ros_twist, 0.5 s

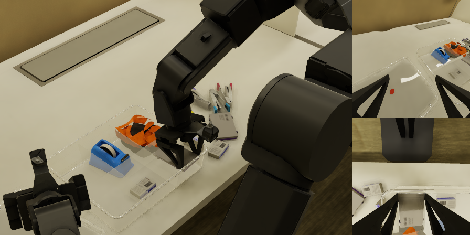R 351 50 55, -29 -1 -96, -2 100 0, 55. L 422 380 147, 80 -37 -47, -42 -91 0, 99. Camera -284 756 949, 53 -56 -63, -73 -69 -1

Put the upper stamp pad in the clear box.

right_twist: {linear: {x: 0.008, y: -0.001, z: -0.024}, angular: {x: 0.00, y: -0.03, z: 0.01}}
right_gripper: {position: 0.043}
left_twist: {linear: {x: 0.000, y: 0.000, z: 0.000}, angular: {x: 0.00, y: 0.00, z: 0.00}}
left_gripper: {position: 0.099}
